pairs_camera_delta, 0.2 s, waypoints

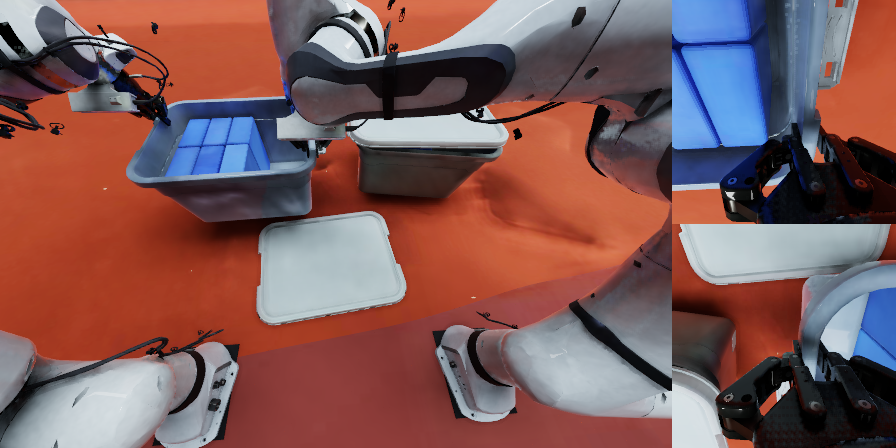R -68 -208 562, -4 35 93, -100 6 -7, 22. L -566 -335 626, -4 19 98, -100 7 -6, 23. Camera 694, 2 -50 -86

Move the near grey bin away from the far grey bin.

R: position x=-10 y=-26 z=+13 rotation rx=-0.4 ry=+0.4 rz=-0.1 grip=-22 | L: position x=-8 y=-31 z=+16 rotation rx=+0.2 ry=+0.0 rz=+0.1 grip=-23
